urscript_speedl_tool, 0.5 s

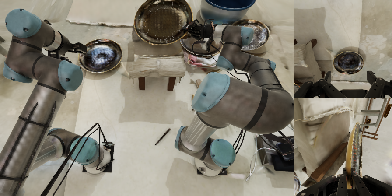R 202 613 776, -72 35 60, -46 -89 -3, 10. L -327 562 556, 3 87 50, -100 3 2, 88. Camera 986, -1 87 50, 100 1 0

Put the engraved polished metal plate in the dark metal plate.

speedl(in_tool([-0.011, -0.003, 0.000, -0.01, 0.00, 0.01]), a=5) # right
rq_move(255) # right
speedl(in_tool([0.000, 0.000, 0.000, 0.00, 0.00, 0.00]), a=5) # left
rq_move(0) # left
